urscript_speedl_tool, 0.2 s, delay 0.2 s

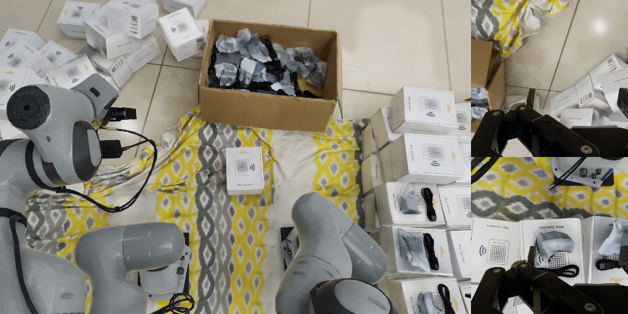R 527 749 -121, -37 92 13, 0 -15 99, 88. L -336 703 368, -4 90 43, -100 -2 -5, 87. Camera 1080, -1 94 33, 100 1 0

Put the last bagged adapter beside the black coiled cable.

halt
